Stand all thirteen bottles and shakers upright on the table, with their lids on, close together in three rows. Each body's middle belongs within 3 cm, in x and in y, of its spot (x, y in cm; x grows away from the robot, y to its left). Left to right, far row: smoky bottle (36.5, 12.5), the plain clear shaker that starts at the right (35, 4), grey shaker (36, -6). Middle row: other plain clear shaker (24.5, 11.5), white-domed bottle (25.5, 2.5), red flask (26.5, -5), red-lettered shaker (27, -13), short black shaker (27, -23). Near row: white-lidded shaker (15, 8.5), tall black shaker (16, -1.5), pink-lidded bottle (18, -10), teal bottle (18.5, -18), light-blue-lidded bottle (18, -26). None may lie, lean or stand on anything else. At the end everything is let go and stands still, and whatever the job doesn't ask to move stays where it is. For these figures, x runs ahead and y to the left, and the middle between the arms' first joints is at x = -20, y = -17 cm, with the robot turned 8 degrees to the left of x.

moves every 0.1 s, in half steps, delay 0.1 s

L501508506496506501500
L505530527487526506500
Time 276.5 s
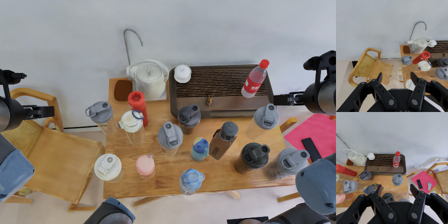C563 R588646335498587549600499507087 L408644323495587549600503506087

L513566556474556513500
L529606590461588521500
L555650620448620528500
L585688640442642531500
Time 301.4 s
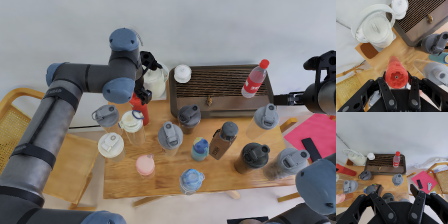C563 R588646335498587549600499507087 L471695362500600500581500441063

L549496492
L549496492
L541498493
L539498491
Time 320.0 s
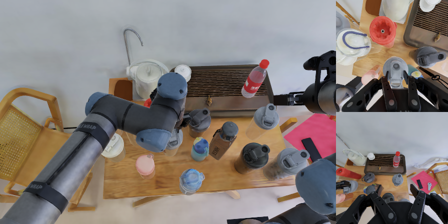C563 R588646335498587549600499507087 L502700329500600501594500533049

L500510502498502500460
L500506500498502500460
L500504500498502500460
hold
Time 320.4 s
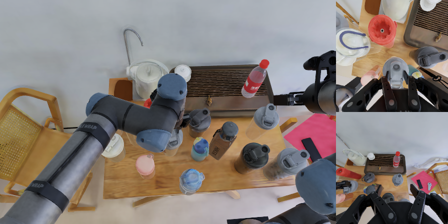C563 R588646335498587549600499507087 L502701330500600500595500532041

L500502500500500500466
L500502500500500500466
L500490500500500500466
L500478500
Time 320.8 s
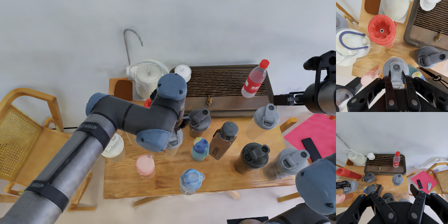C563 R588646335498587549600499507087 L502701330500600500595500532034

L500470500
L502472500
L502478500
L500486500
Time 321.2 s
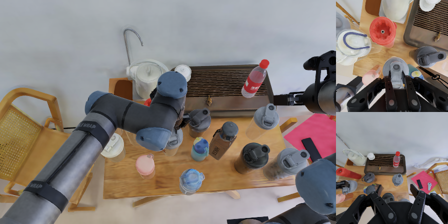C563 R588646335498587549600499507087 L502699330500600500595500532034

L500490500
L500492500
L502494502
hold
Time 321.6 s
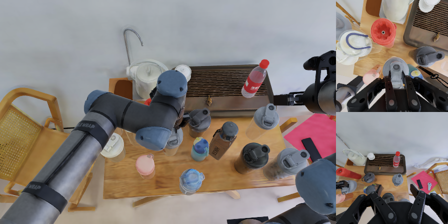C563 R588646335498587549600499507087 L502698329500600500595500532034

hold
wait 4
L503502510498494500490
L505502523498488500490
L506502533500484500490
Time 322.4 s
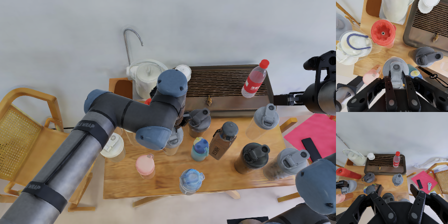C563 R588646335498587549600499507087 L502697330500600500595500533034

L507502541500480500490
L508502545500478500490
L508500547500478500490
L508500547500478500490
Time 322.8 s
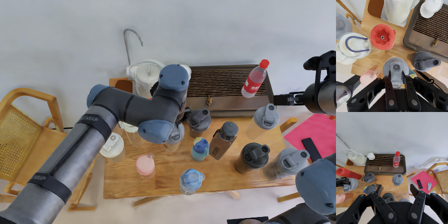C563 R588646335498587549600499507087 L504698334500600500592500540034

L508500549500478500490
L508500547500478500490
L508500549500478500490
L508500549500476500490
